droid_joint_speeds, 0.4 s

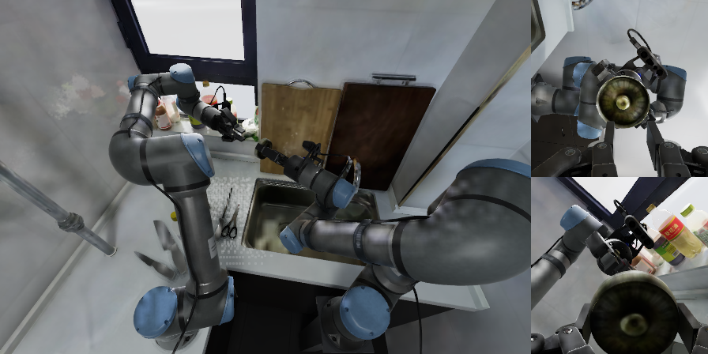R joints -47 -90 -140 48 95 47, 449 -4 576, 66 75 -3, 49 -46 -74, 71. L joints -78 -128 -51 -177 49 80, 513 75 587, -61 -79 -5, 6 -11 99, 29. Camera -113 -9 1079, 66 0 -76, 0 -100 1

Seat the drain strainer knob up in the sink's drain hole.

[0.01, 0.00, 0.02, 0.01, -0.01, -0.01, 0.65, -0.01, -0.02, -0.02, -0.05, 0.01, 0.04, 0.67]
